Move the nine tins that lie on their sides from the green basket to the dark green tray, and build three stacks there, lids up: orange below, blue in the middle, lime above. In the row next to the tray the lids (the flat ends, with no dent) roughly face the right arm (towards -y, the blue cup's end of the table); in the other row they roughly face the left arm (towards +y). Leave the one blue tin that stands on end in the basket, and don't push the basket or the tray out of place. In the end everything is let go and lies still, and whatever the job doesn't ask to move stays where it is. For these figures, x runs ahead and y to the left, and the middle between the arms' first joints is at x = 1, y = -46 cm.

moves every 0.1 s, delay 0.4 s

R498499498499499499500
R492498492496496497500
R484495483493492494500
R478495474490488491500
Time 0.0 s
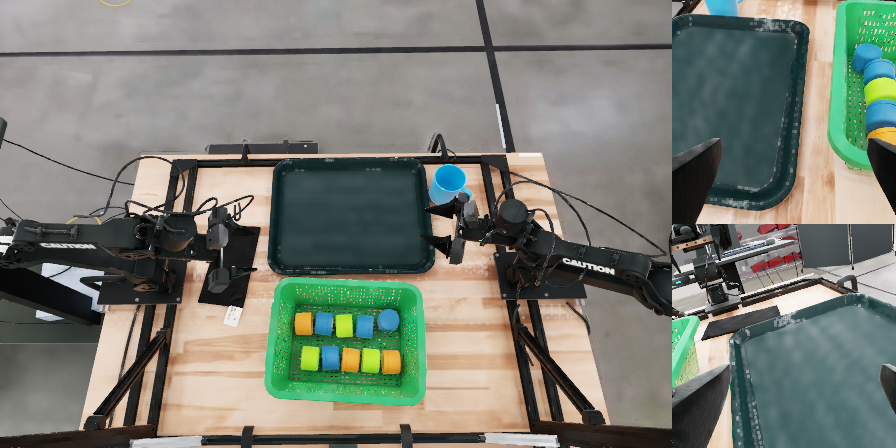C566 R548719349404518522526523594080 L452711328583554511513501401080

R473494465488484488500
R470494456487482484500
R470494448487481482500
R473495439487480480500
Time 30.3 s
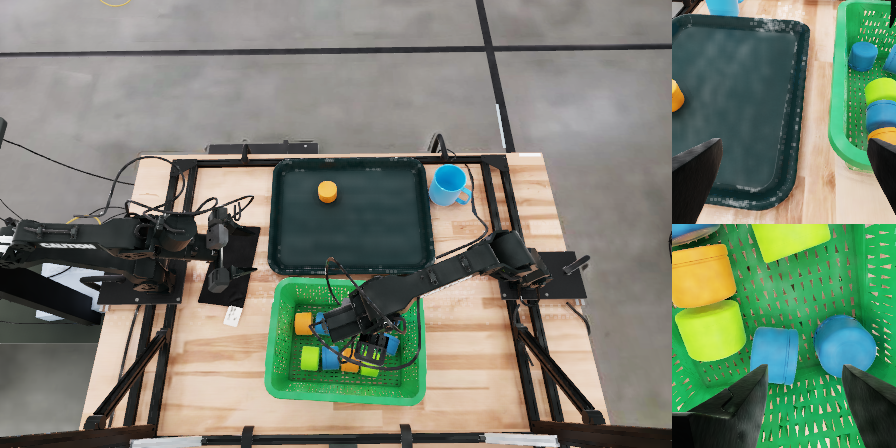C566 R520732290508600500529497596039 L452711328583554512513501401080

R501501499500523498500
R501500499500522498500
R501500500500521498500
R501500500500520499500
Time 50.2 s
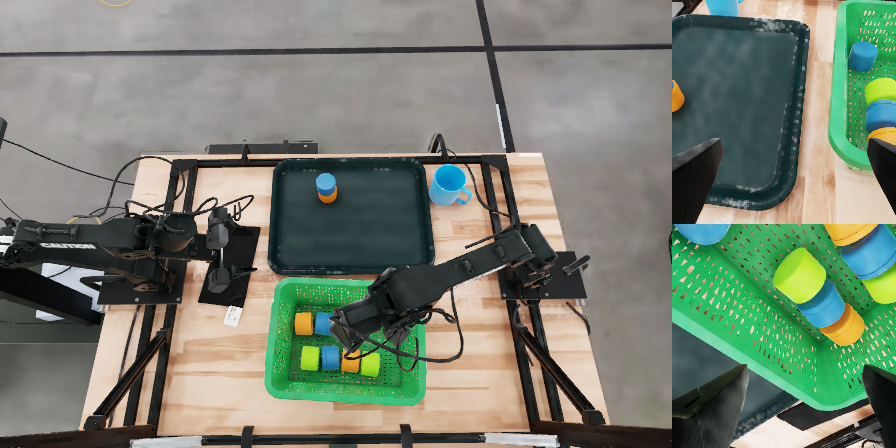C566 R509711294469593519433493426061 L452711328583554512513501401080

R506496497502495498500
R502499499
hold
hold
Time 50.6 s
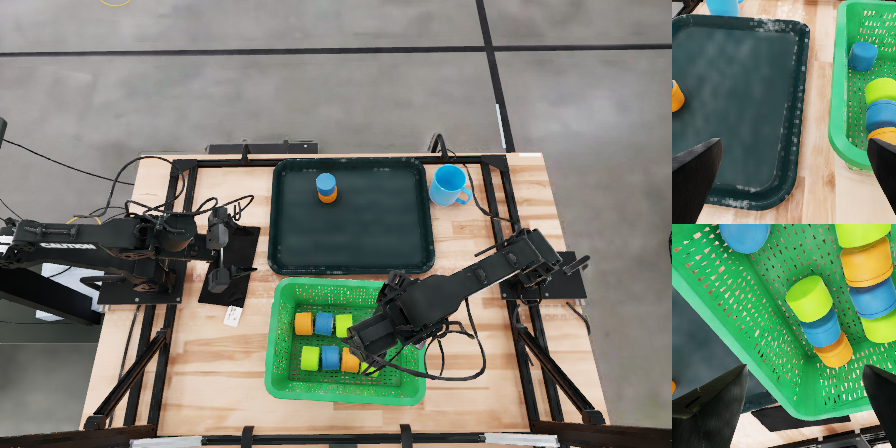C566 R515708290472594522450505413061 L452711328583554512513501401080

hold
hold
hold
hold
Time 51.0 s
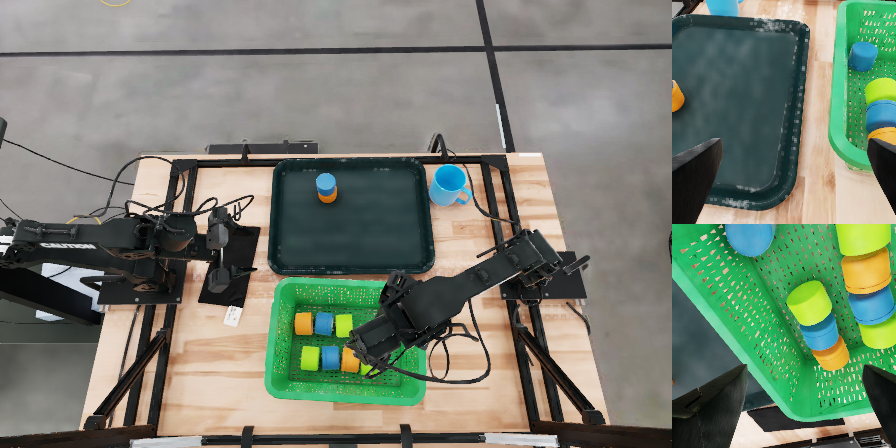C566 R516707290473594522452507412061 L452711328583554512513501401080

hold
R498504499501498499500
R491514498504492497500
R482529499507486494500
R476543499510481492500
R475551500511479491500
R477552501510478490500
R481549503509480490500
R485542504507483492500
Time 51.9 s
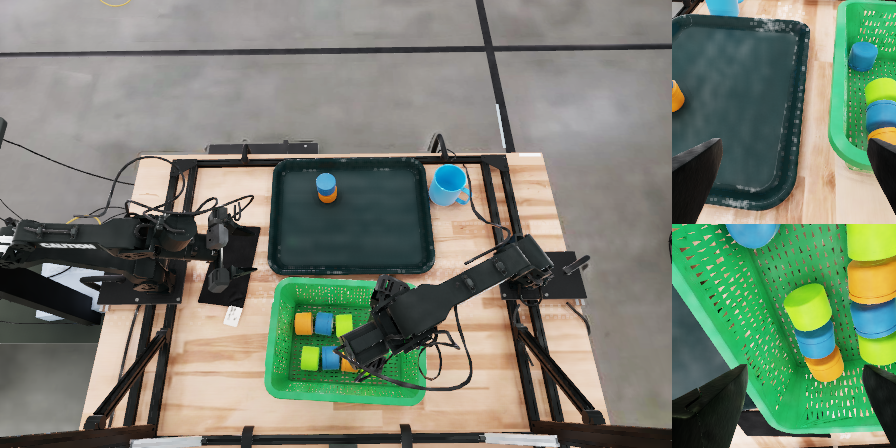C566 R511715290475594524466515407061 L452711328583554512513501401080

R491527503505489495500
R496512501502496498500
R499503501
hold
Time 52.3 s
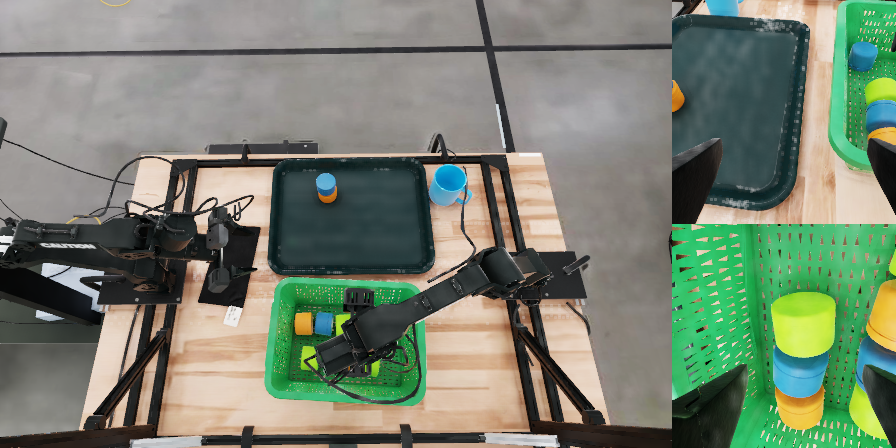C566 R503735290480594529496529404061 L452711328583554512513501401080

hold
hold
R500506501
R500511503
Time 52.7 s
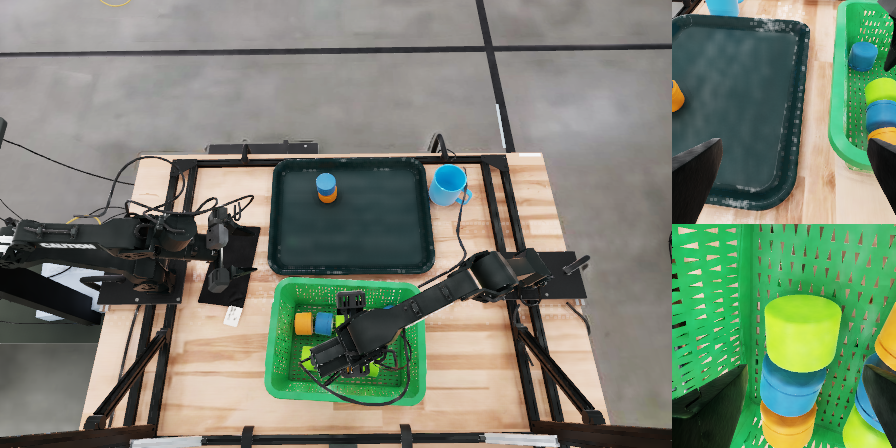C566 R501740291481593530504532405061 L452711328583554512513501401080

R500515504
R500515505
R500514505
R500509502
R500509502
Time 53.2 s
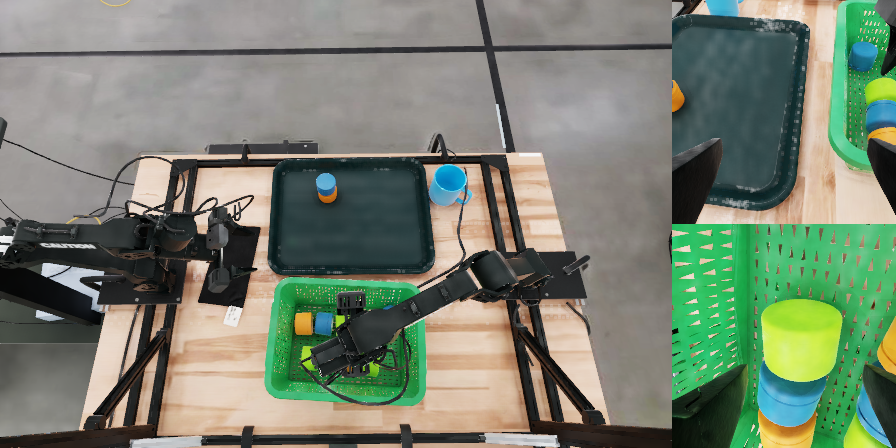C566 R502743292481593530503532405061 L452711328583554512513501401080

R499511503
R500513504
R500510504
R500508503
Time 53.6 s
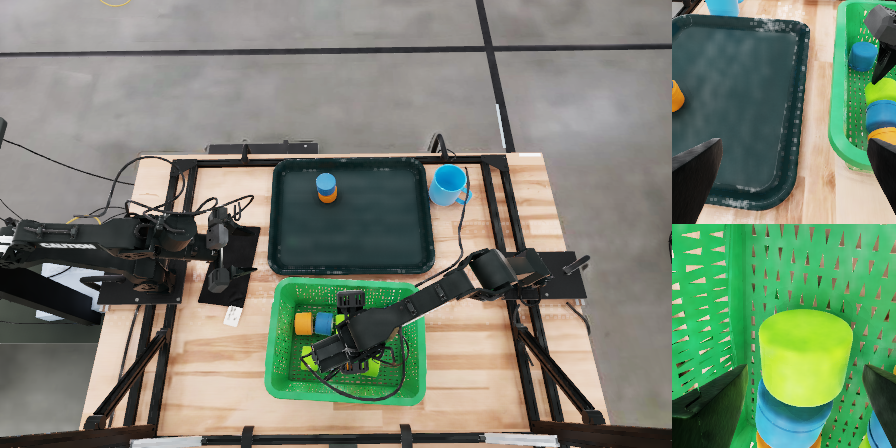C566 R502747293481593530503532405061 L452711328583554512513501401080

R500506502
R500505501
R500503501500500500477
R501502500500500500477
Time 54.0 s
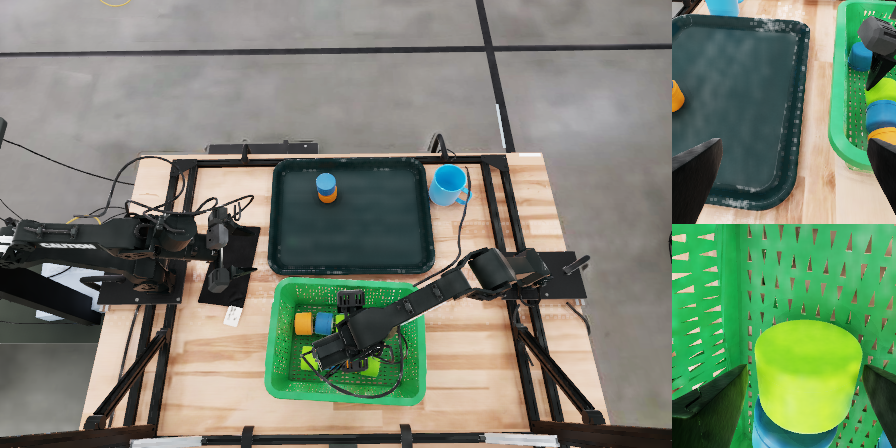C566 R502751294481593530503531405061 L452711328583554512513501401080

R501501500500499500485
R501501500500500499488
R500500500500500500488
R500500500500500500488
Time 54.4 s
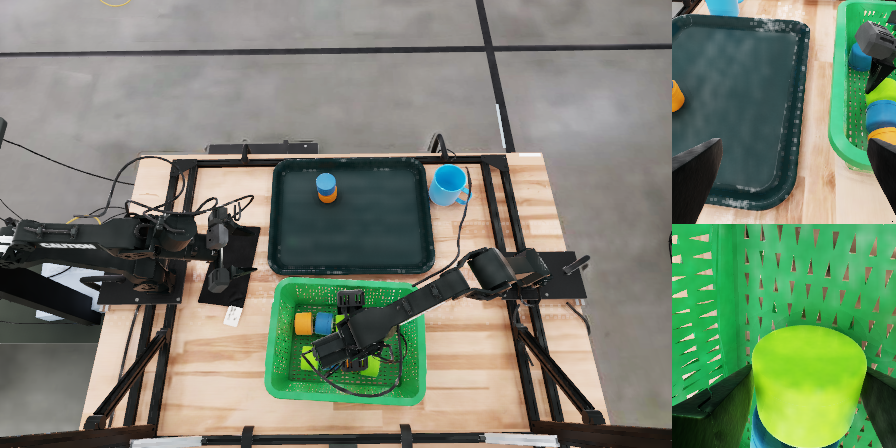C566 R502753295481593530503531405053 L452711328583554512513501401080

R501495499
R500489497
R498485494
R499485495
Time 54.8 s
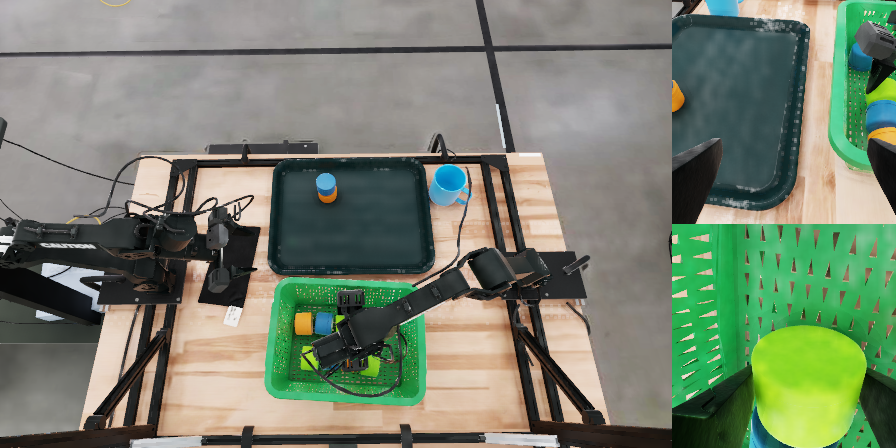C566 R502753295480593530504531405051 L452711328583554512513501401080

R499484495
R500485495
R500485495
R500485495
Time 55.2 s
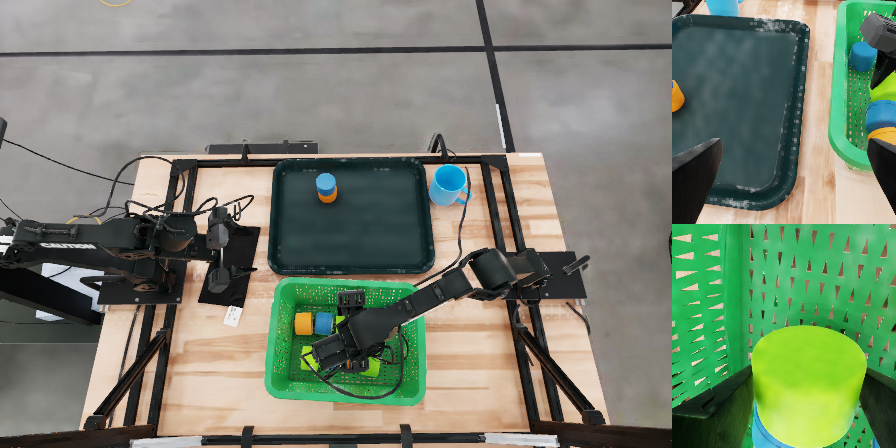C566 R502750294481593530504532405051 L452711328583554512513501401080

R499485495
R499486496
R500487496497507503490
R501487496494515506490
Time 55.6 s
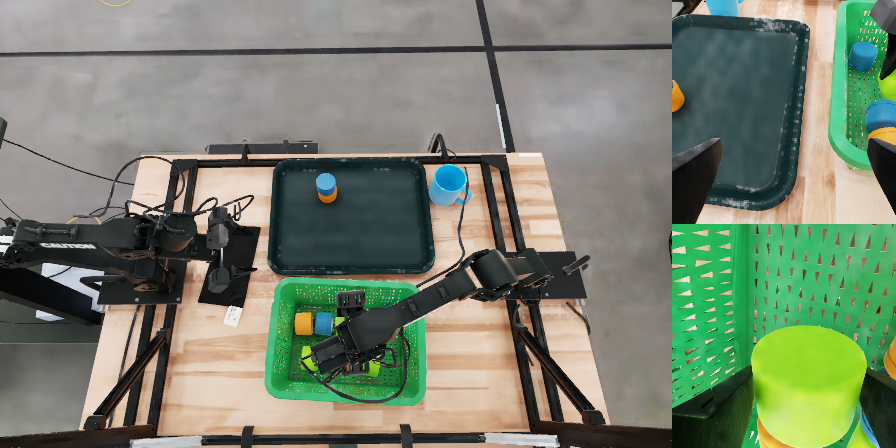C566 R502743292481593530504531405051 L452711328583554512513501401080

R502486496493519507490
R502486496493518507490
R503486498493518507490
R504486498492518508490
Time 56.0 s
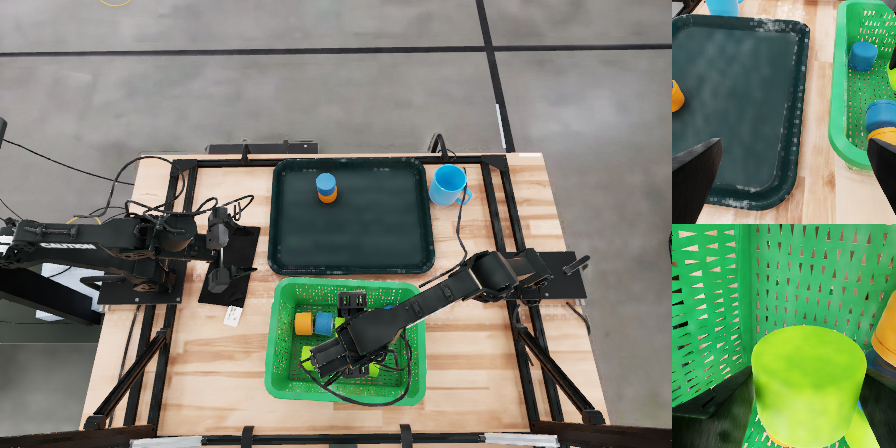C566 R502738290481594530497530405051 L452711328583554512513501401080

R506487499493518507490
R506487499493518507490
R506488499493518507490
R508488499492518507490
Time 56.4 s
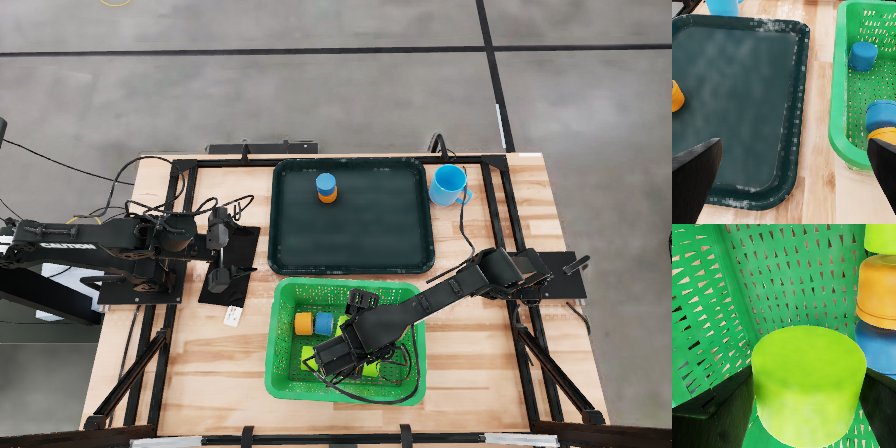C566 R503733289479594526470520407051 L452711328583554512513501401080

R508488500492518508490
R508489501493518507490
R508489502493518507490
R509489501493518507490
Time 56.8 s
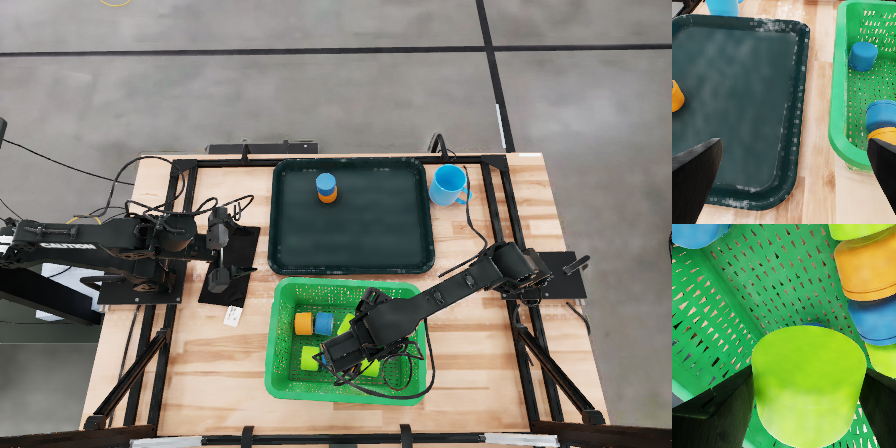C566 R505728289475594524446507416051 L452711328583554512513501401080

R509490502493518507490
R509491502493518507490
R509490502493519508490
R510490502493518508490
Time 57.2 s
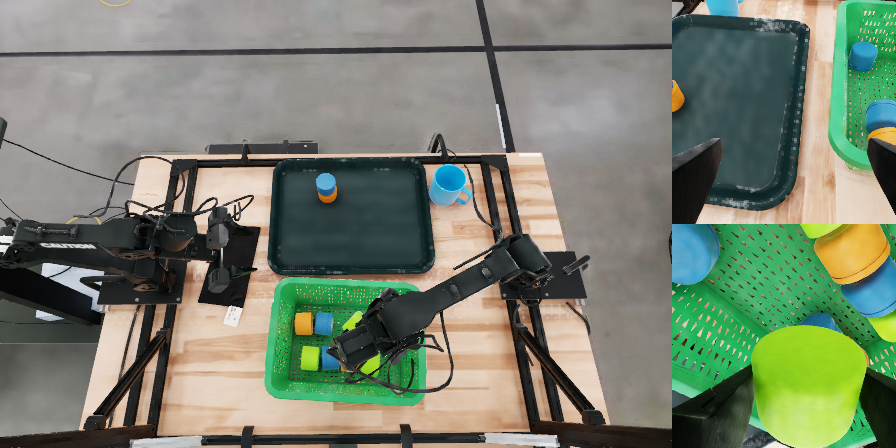C566 R509723289472593522426493433051 L452711328583554512513501401080

R510491502492518507490
R510491503492518507490
R506494502496511504490
R502497500499504502490
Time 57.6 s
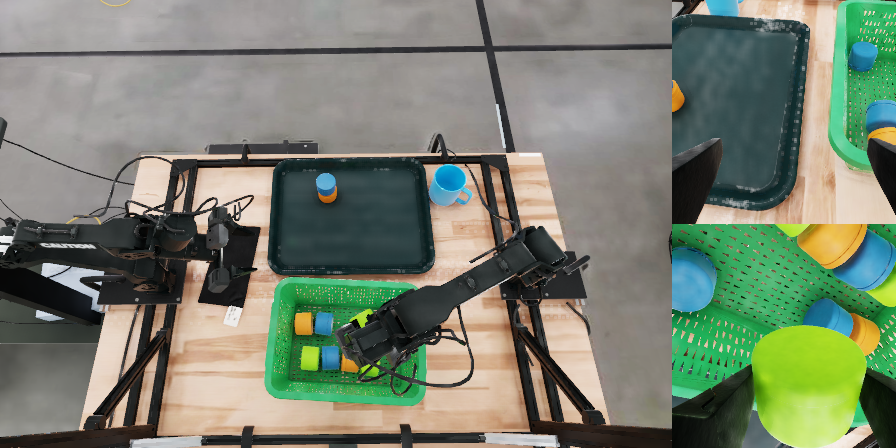C566 R512720289468592521414482452051 L452711328583554512513501401080

hold
hold
hold
hold
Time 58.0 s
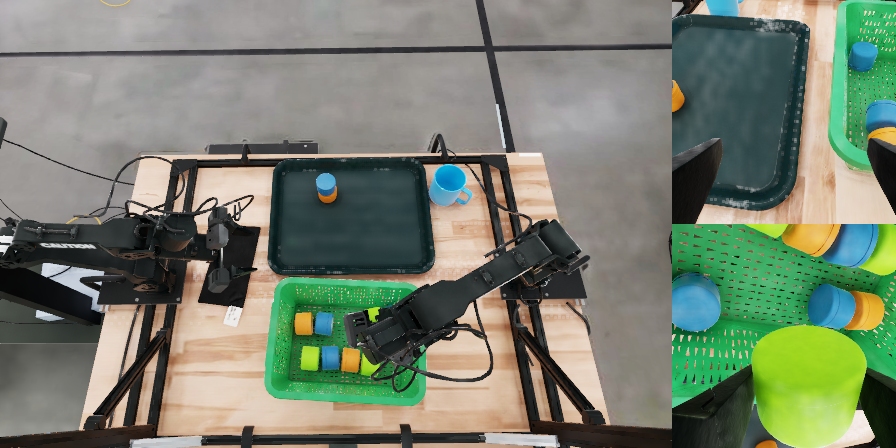C566 R515717290465591521408470474051 L452711328583554512513501401080

R498500502499501501490
R494501507497506502490
R490503515494513503490
R486504524490519505490
R482506531487524506490
R480507539485529508490
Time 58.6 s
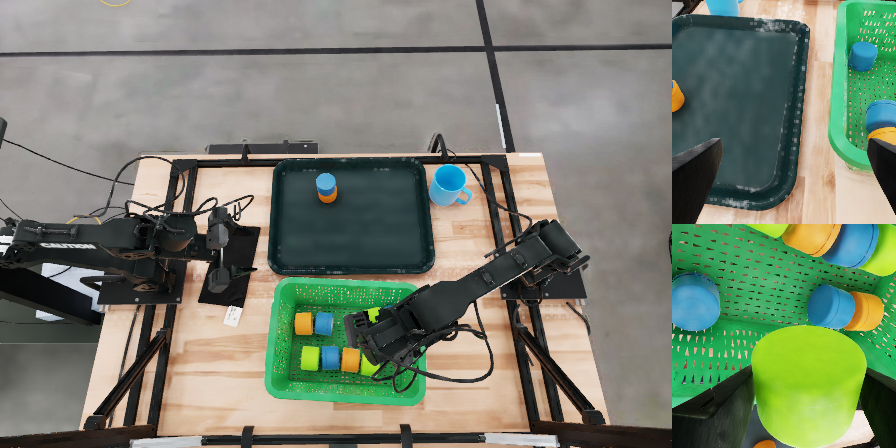C566 R515717291464591521408470475051 L452711328583554512513501401080

R479506546484533510490
R480507552482536510490
R481505558481539512490
R484505562480540513490
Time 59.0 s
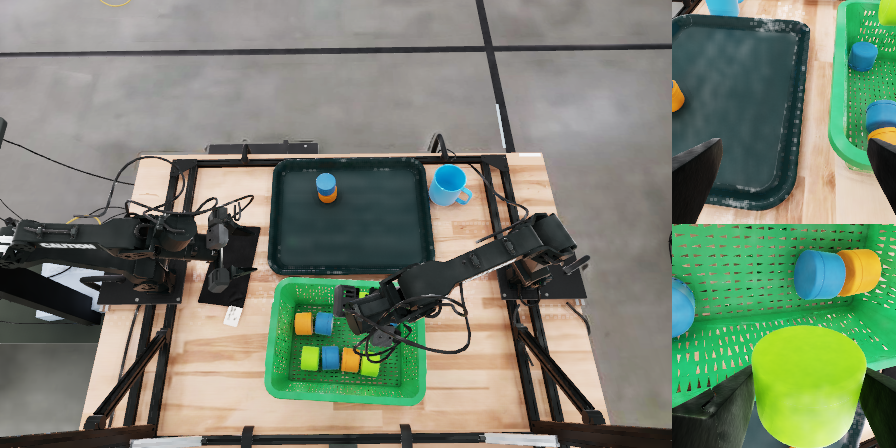C566 R510718299464591519407463500051 L452711328583554512513501401080

R487505565480540514490
R491504567480540515490
R496503568481539515490
R501502567482537515490
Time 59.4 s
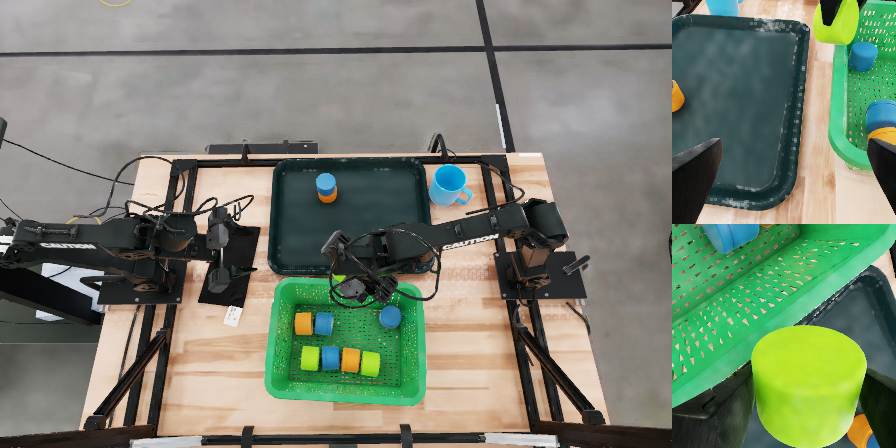C566 R501722322460590517432458560051 L452711328583554512513501401080

R505500564482534515490
R508500560484531515490
R510500554486528514490
R511500545488524512490
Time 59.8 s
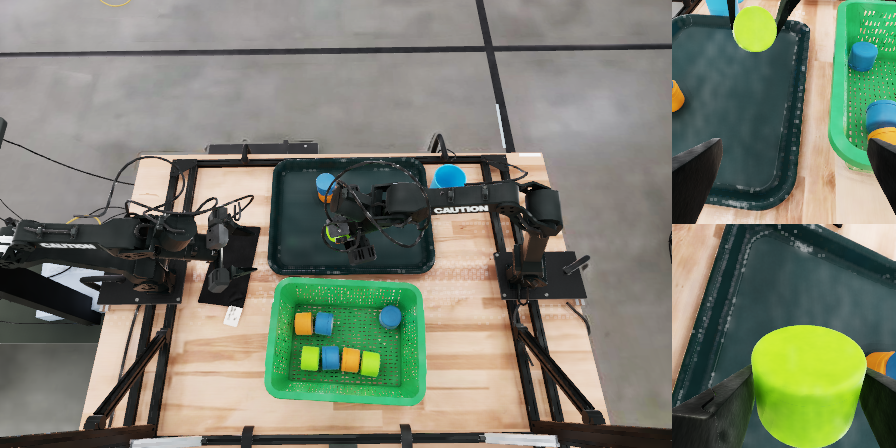C566 R497724349452586520484469594051 L452711328583554512513501401080

R510499536491519510490
R507498525493513507490
R504499515496507504490
R502499506499503502490
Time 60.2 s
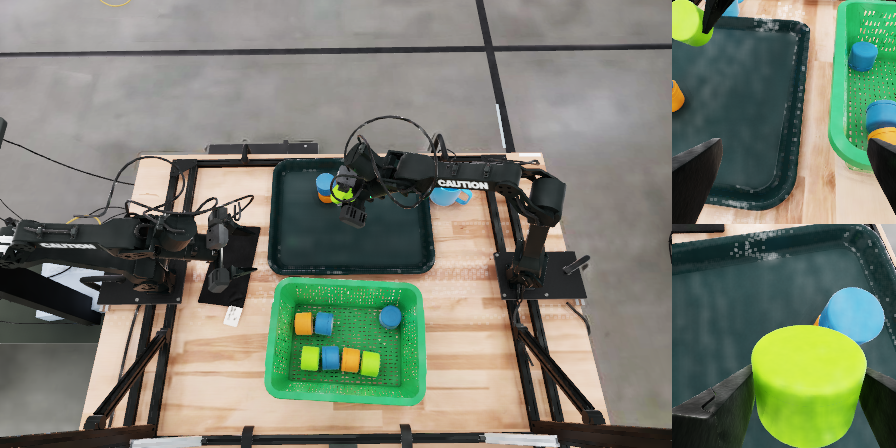C566 R500724370446581524526489596051 L452711328583554512513501401080

hold
hold
hold
hold
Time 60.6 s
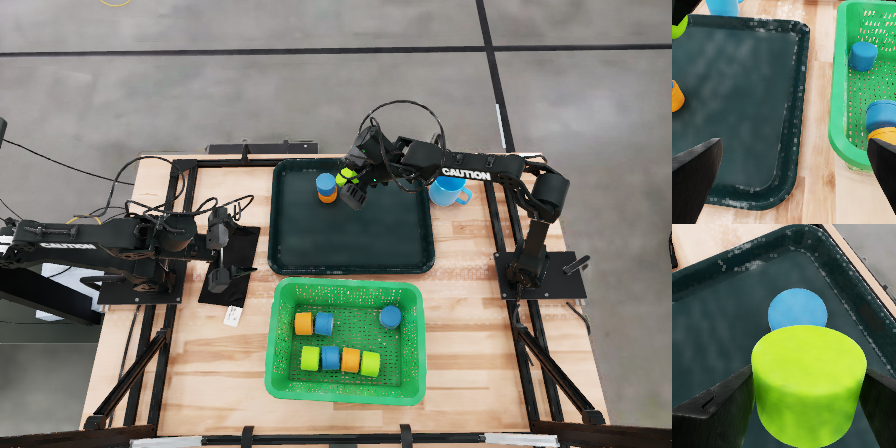C566 R503723381444578528546501589051 L452711328583554512513501401080

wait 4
R494501503503500506490
R489501506506500512490
R490501506506500511490
R489500506506500512490
R488501506507500514490
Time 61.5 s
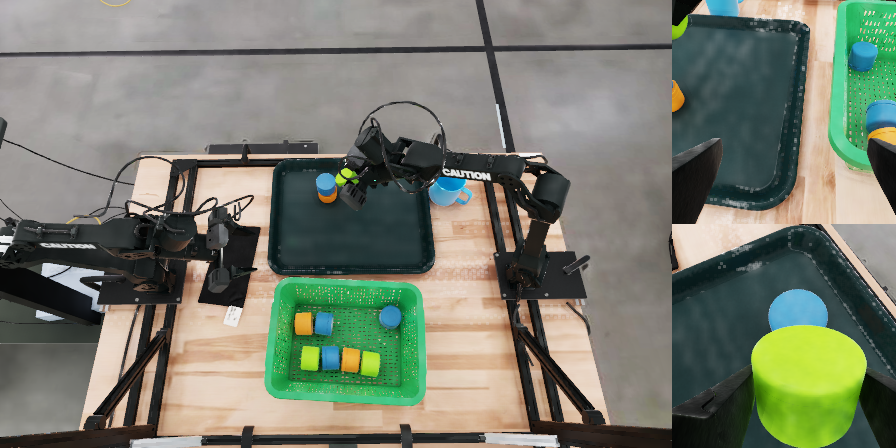C566 R503724381443577528546501589051 L452711328583554512513501401080

R490502505506499511490
R490502505506500511490
R488501506507500514490
R490503505506500511490
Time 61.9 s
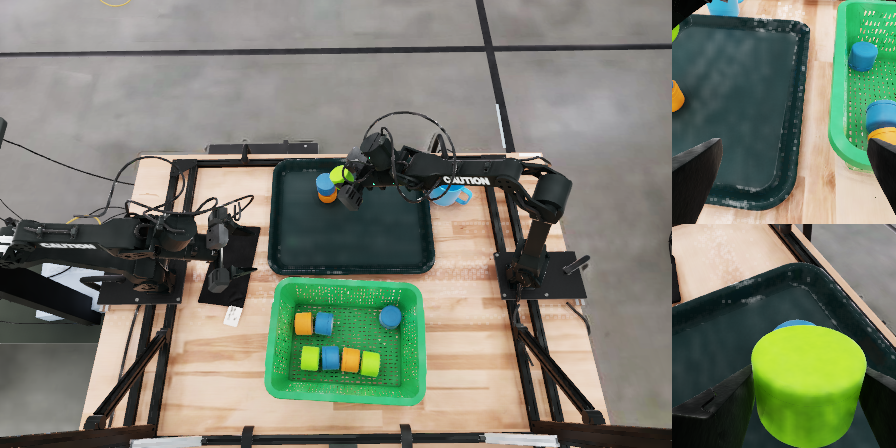C566 R498724384431563535546502589051 L452711328583554512513501401080

R490503505506500511490
R488503506507500513490
R491504505506500511490
R493506504505500509490
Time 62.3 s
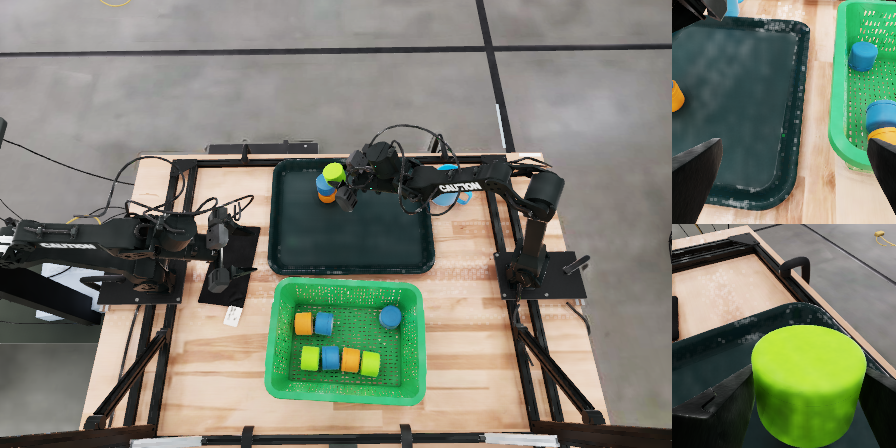C566 R494725386421547540546502589051 L452711328583554512513501401080

R493510504504500508490
R494509502502500505490
R497507502
R499508501
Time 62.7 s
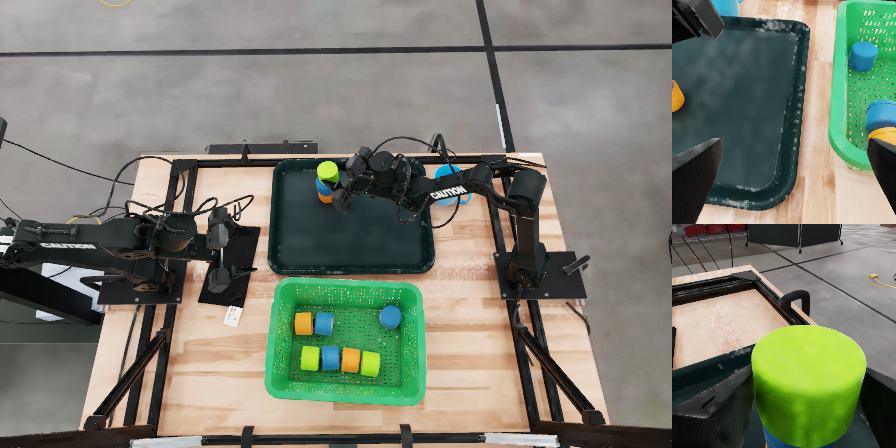C566 R490726388415531543545502589051 L452711328583554512513501401080

R500507500
R499506499
R500504500500500500514
R500501500500500500512
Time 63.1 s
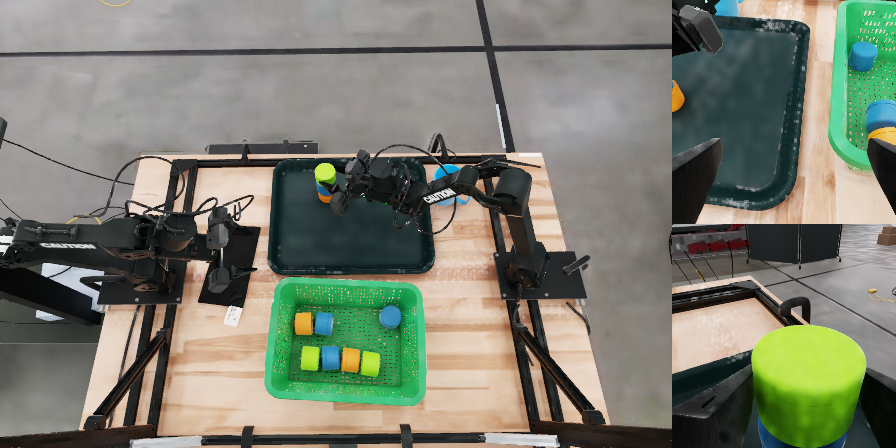C566 R488730389413525543545502589051 L452711328583554512513501401080

R500500500500500500509
hold
hold
hold
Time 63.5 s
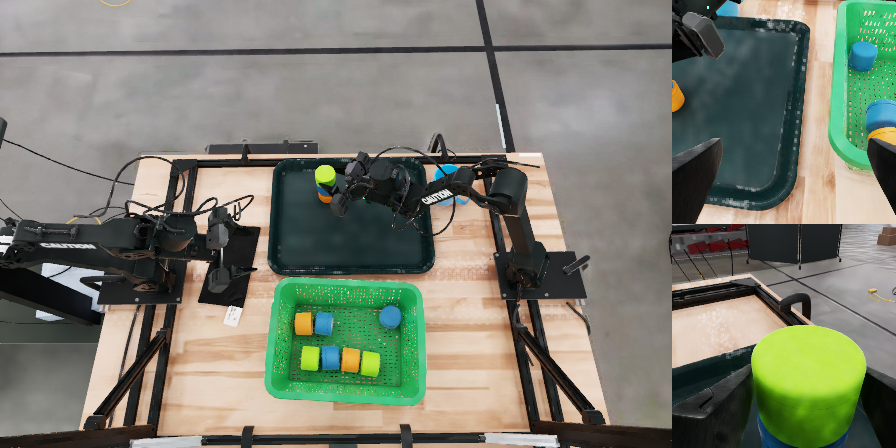C566 R488731389413524544545502589053 L452711328583554512513501401080

R500495500500500499500
R500489499499499497500
R500487500499500497500
R502486499497500495500
R503486498496500493500
R503487498496500492500
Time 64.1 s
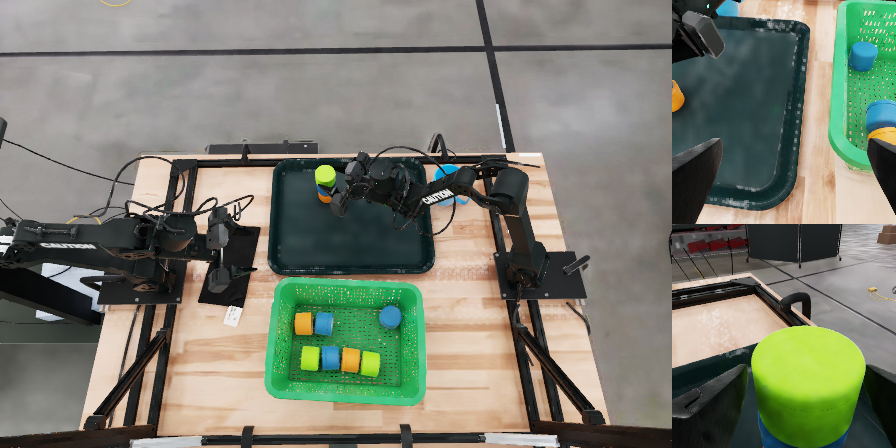C566 R488731389413525543545502589061 L452711328583554512513501401080

R505487497496500492500
R507489496496500492500
R507490497496500493500
R503494499498500496500
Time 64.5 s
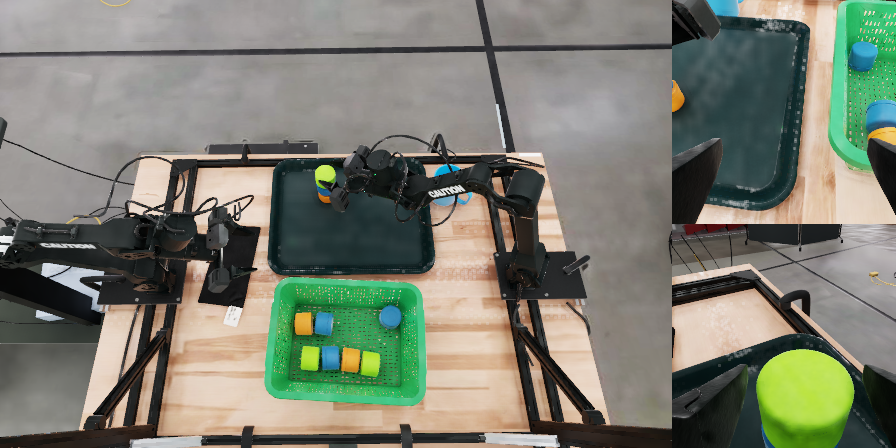C566 R489725388416534542545502589061 L452711328583554512513501401080

R500497500
hold
hold
hold
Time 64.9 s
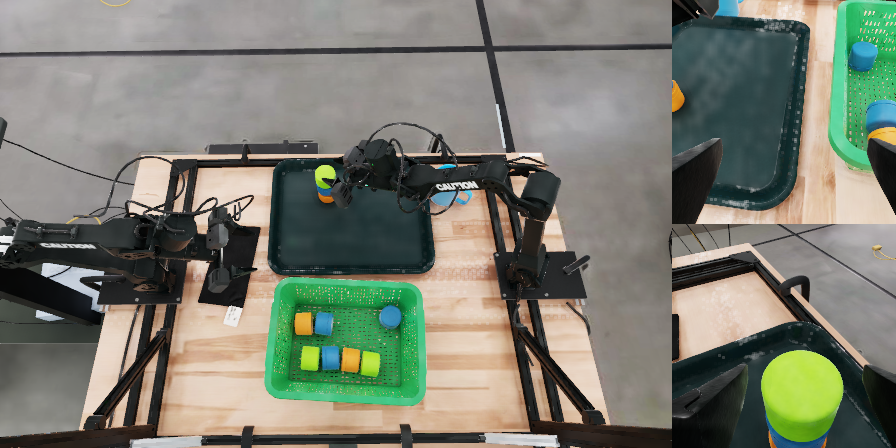C566 R491721387420545540546502589061 L452711328583554512513501401080

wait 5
R502498498
R507494492499499499500
R516488484498498497500
R524484475498497496500
R532482468497497495500
R539483463497496493500
R546484460497496493500
